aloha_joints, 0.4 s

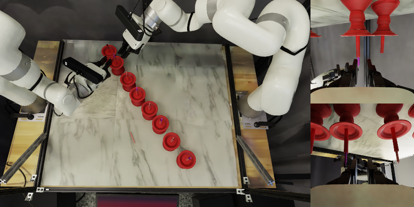R joints -29 27 -81 68 51 -108, 184 99 167, -46 63 -62, -82 -57 3, 18. L joints -13 0 -16 105 79 -165, 163 174 136, 86 -51 -11, 51 86 2, 18. Camera -341 -27 947, 35 -3 -94, 1 -100 3
[-0.225, 0.005, -0.271, 1.835, 1.385, -2.879, 0.21, -0.505, 0.474, -1.405, 1.181, 0.895, -1.878, 0.21]

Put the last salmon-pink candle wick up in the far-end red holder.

[-0.022, -0.234, -0.152, 2.012, 1.139, -2.781, 0.22, -0.403, 0.328, -1.376, 0.910, 0.948, -1.131, 0.15]
